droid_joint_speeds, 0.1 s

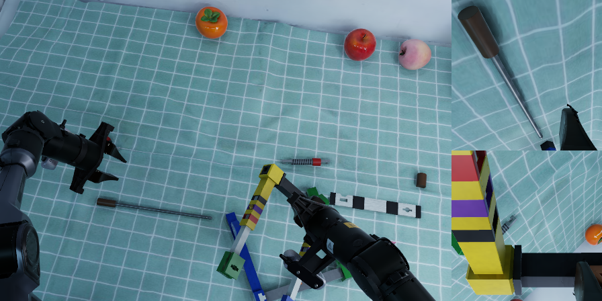R joints 39 70 -53 -5 34 -112, 270 -86 228, 59 40 -70, 25 74 63, 16. L joints 18 100 -65 -34 64 -39, 336 287 104, 13 -46 -88, 92 -27 28, 32. Camera -5 3 1022, 41 6 -91, 15 -99 0

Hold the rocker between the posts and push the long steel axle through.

[0.00, 0.00, 0.00, 0.00, 0.00, 0.00, 1.00, 0.49, 0.18, 0.12, 0.18, 0.15, -0.35, 0.68]
